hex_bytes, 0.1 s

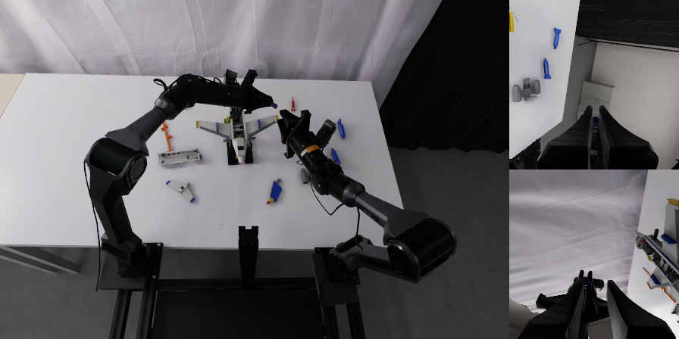R 96 627 520, -44 6 90, -16 98 -15, 26. L 48 610 569, 93 33 17, 30 -94 18, 7. Camera 918, 2 87 49, 100 -2 0

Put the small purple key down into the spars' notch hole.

8037F67FF803811827BDE800800800800800800FFF
